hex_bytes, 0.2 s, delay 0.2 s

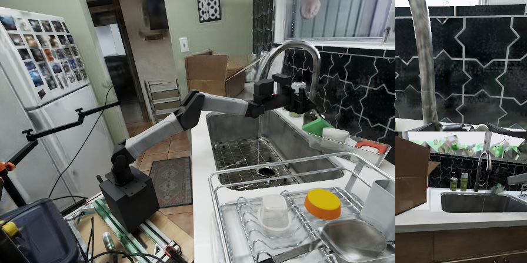R 412 300 762, 99 -7 14, 14 -1 -99, 74. Camera 687, -6 43 90, 99 13 0

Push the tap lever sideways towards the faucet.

7F290580F7FD7F77FE000
